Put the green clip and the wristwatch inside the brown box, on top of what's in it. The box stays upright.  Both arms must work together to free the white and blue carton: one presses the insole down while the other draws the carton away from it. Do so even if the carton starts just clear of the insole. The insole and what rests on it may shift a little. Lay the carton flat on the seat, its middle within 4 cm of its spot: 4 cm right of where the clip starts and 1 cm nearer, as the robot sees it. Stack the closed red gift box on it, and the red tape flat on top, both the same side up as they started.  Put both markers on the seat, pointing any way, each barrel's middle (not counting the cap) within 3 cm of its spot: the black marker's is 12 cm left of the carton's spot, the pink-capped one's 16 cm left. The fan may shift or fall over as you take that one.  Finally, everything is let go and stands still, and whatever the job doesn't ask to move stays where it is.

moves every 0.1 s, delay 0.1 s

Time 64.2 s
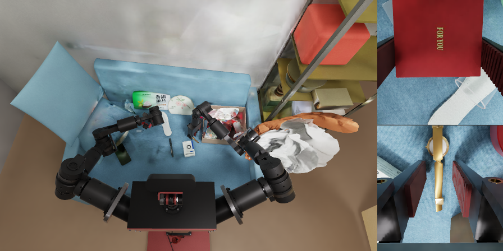C562 R516867421498600504569499572029e579779365 L437848441476593527545486588076e389768377

R500503500
R500502500
R500502500
R500503500
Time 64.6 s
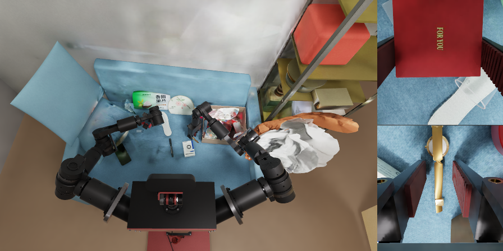C562 R516868421498600504569499572029e579779365 L437848441476593527545486588076e389768377

R500503500
R500502500
hold
hold
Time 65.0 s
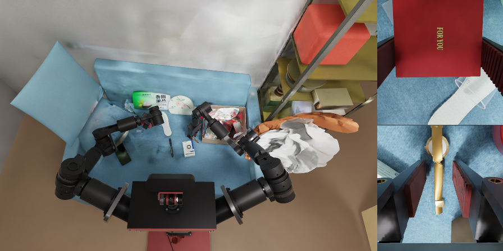C562 R516869421498600504569499572029e579779365 L437848441476593527545486588076e389768377

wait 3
R500501500500500499480
R500501500500500499480
R500501500500500500487
R500501499500500500493
